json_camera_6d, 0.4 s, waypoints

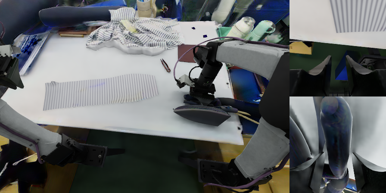R 285 16 556, -2 68 73, 25 -70 66, 51. L -542 -48 488, 6 42 90, 99 -11 -2, 27. Camera 548, -5 -42 -91
{"right": {"position": [0.285, 0.016, 0.556], "rotation": [-0.967, -0.199, 0.159, 0.254, -0.703, 0.665], "gripper": 0.051}, "left": {"position": [-0.542, -0.048, 0.488], "rotation": [-0.096, -0.899, 0.427, 0.993, -0.114, -0.017], "gripper": 0.027}}

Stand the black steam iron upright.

{"right": {"position": [0.283, 0.015, 0.558], "rotation": [-0.968, -0.199, 0.150, 0.248, -0.707, 0.662], "gripper": 0.000}, "left": {"position": [-0.542, -0.048, 0.488], "rotation": [-0.096, -0.899, 0.426, 0.993, -0.114, -0.016], "gripper": 0.028}}
